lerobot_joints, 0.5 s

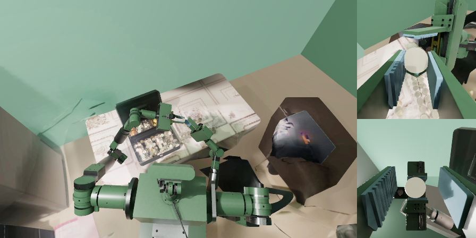R joints 103 -106 -84 -95 95 60 3, 474 -63 253, 49 74 47, 26 39 -88, 43. L joints -130 -91 127 -116 -57 77 29, 470 -28 267, 12 -91 -38, -96 -1 -29, 23. Camera -160 -31 1245, 54 2 -84, 6 -100 1
{"right_j1.pos": 103.2, "right_j2.pos": -106.5, "right_j3.pos": -83.8, "right_j4.pos": -94.6, "right_j5.pos": 95.3, "right_j6.pos": 59.9, "right_j7.pos": 2.6, "right_grip.pos": 51, "left_j1.pos": -129.9, "left_j2.pos": -90.6, "left_j3.pos": 127.2, "left_j4.pos": -115.9, "left_j5.pos": -57.1, "left_j6.pos": 77.3, "left_j7.pos": 29.4, "left_grip.pos": 26}

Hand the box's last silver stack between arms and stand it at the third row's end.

{"right_j1.pos": 103.4, "right_j2.pos": -104.5, "right_j3.pos": -87.2, "right_j4.pos": -94.8, "right_j5.pos": 96.8, "right_j6.pos": 56.4, "right_j7.pos": 3.0, "right_grip.pos": 51, "left_j1.pos": -129.9, "left_j2.pos": -90.6, "left_j3.pos": 127.2, "left_j4.pos": -115.9, "left_j5.pos": -57.1, "left_j6.pos": 77.3, "left_j7.pos": 29.4, "left_grip.pos": 0}
